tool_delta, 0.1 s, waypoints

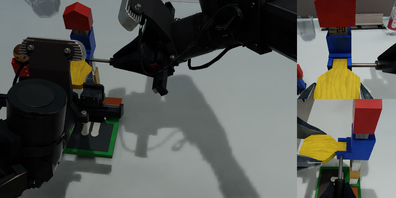R -41 448 446, -87 48 11, 12 -1 99, 12. L -111 452 413, 11 26 96, 99 1 -12, 45. Camera 623, 0 77 63, 100 0 0

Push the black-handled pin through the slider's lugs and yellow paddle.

R501501502500499501488 L500500499500500499455
